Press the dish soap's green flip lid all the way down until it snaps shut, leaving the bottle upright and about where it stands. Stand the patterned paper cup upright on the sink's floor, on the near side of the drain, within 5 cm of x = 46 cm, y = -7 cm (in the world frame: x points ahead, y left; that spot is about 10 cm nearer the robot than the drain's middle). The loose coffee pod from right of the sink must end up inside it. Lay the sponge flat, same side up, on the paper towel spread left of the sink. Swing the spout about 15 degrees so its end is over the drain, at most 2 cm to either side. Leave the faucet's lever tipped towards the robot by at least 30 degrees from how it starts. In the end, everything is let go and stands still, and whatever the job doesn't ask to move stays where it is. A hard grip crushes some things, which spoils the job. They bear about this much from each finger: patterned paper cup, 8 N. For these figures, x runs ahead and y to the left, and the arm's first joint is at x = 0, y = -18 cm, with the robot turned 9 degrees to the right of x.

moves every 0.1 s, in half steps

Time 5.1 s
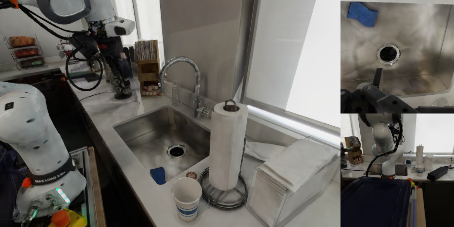C529 R450551405500597526440480578088e350488322

R506522502496494502500
R510544503489488504500
R523588506481476508500
R538624510474468510500
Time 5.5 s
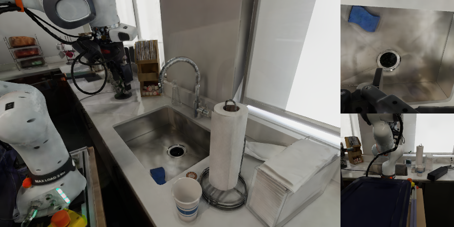C529 R450558405497598521436482575088e354485324

R548652513471460510500
R553668514472456513500
R556672514474452513500
R557674512476452511500
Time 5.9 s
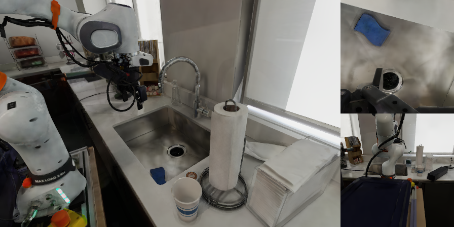C529 R455581407489599507423487563088e372473335

R558672513478450508500
R560670515481450508500
R560668517482450506500
R563670517482448506500
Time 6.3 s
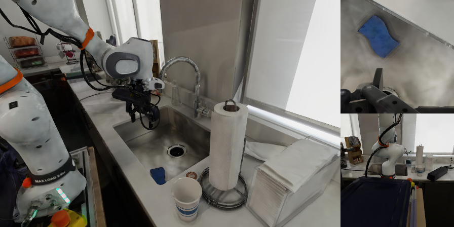C529 R461605407486599495411490544088e396468353

R563674514481448505500
R561678513481446505500
R559680509479446504500
R556682506478444505500
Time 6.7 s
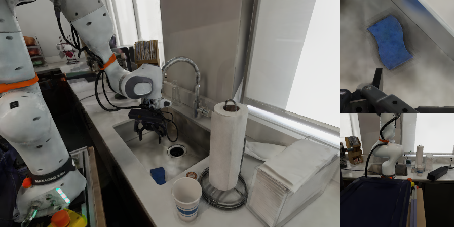C529 R466630407487598482402491520088e419474373

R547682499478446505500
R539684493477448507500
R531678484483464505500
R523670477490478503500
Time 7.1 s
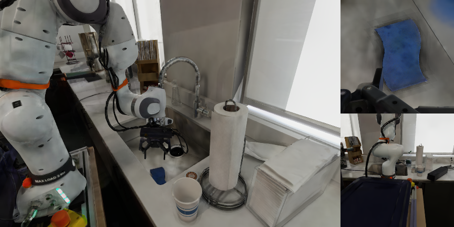C529 R468654405489595470401488500088e436489390

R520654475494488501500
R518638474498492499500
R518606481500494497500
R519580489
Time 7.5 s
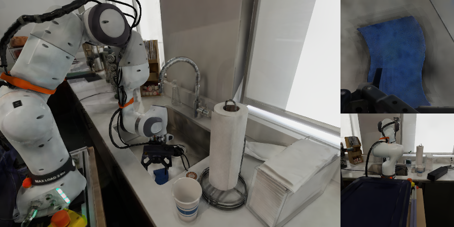C529 R468673400488594468401487497088e445504399

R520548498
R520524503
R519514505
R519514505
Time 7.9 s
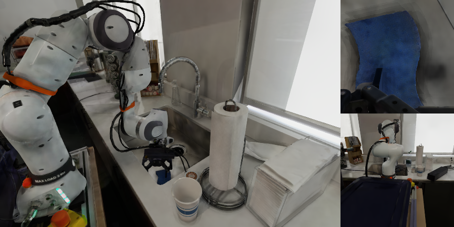C529 R468676400489594468401487496088e447507401

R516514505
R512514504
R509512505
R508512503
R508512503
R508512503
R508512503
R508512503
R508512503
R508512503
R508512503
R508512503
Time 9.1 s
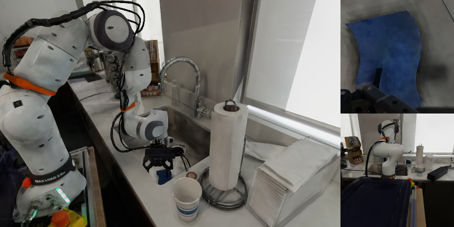C529 R469676400489594468401487495088e446507401

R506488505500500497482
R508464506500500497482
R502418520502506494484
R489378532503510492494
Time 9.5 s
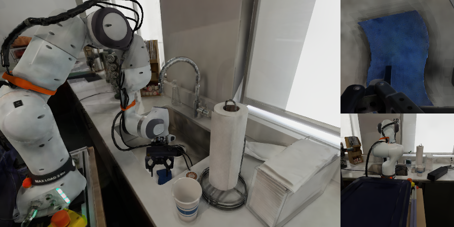C529 R472673402492595470401490496070e444504400

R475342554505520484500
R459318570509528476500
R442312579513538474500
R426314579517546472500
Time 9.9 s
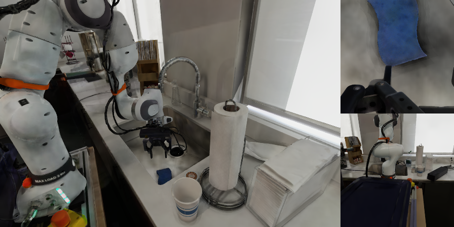C529 R472653416501597476400503508070e431489395

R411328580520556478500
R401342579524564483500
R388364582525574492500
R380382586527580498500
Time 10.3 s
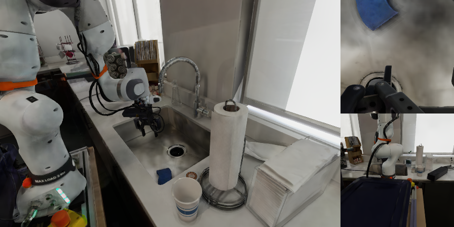C529 R461632433507599488408511539070e416476386

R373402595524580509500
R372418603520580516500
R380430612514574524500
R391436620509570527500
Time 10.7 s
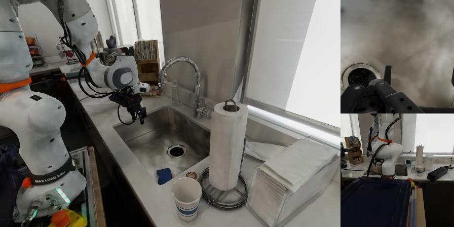C529 R444621452499600500430499571070e408472381

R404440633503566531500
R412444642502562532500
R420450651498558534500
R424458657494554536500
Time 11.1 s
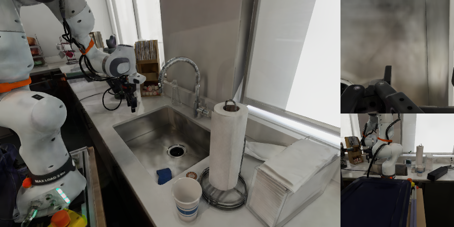C529 R433612473486599506455488589070e406474385

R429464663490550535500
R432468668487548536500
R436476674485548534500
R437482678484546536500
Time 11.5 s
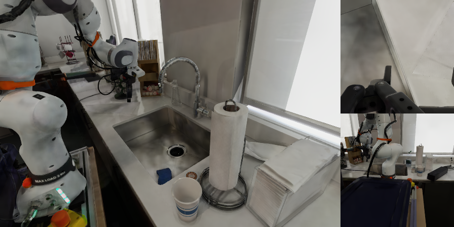C529 R425607497475596508480487597070e408481397

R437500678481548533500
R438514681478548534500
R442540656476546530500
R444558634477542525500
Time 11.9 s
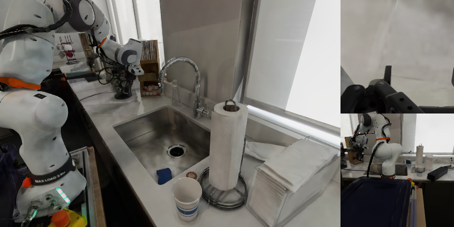C529 R418610520466594507505494600070e411494412

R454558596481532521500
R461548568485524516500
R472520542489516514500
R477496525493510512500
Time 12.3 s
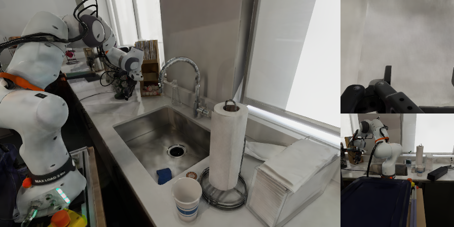C529 R415620530463593505516501599070e411506422

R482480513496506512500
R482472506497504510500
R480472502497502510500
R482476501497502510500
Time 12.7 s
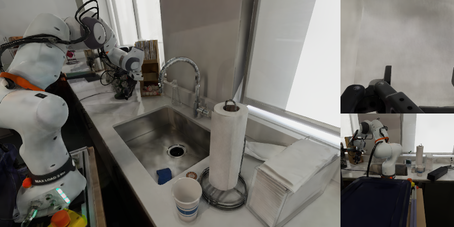C529 R414619531461592505517502598070e412507423

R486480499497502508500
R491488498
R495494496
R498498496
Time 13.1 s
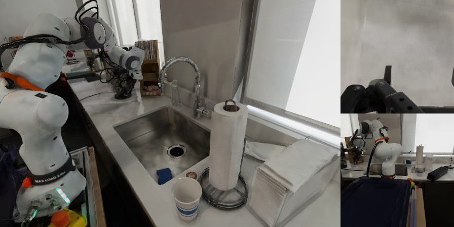C529 R412617531459591504518503598070e412507423

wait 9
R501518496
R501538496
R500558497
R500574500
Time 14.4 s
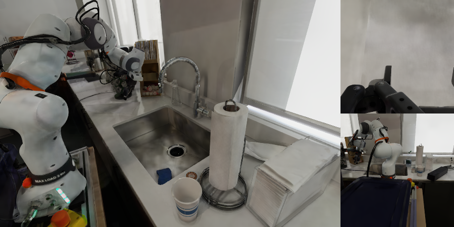C529 R412621530458591503518506598070e412508423

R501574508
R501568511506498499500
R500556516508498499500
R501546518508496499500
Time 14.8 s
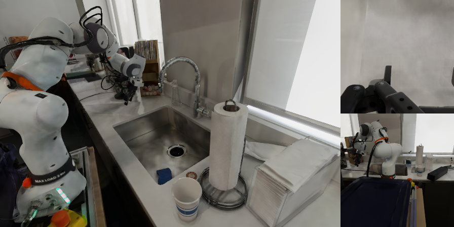C529 R412629528458591502519507598070e412512425

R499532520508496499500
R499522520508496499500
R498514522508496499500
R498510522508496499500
